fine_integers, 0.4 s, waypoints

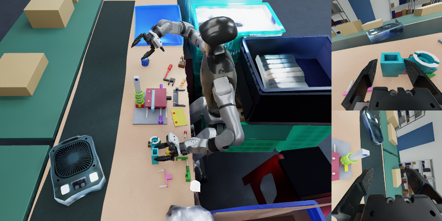R 345 -104 312, 74 53 -41, 54 -12 83, 68. L 279 280 60, 97 4 -25, -1 -98 -22, 60. Camera 260 737 948, -3 -61 -79, -100 5 0
34524,-10406,31169,15311,18725,15176,6844,27863,28025,6014,-23520,2169,-18127,6002

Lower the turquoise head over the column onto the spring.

34532,-10410,31201,15455,18775,15162,6942,27962,28159,6094,-23520,1963,-18186,75
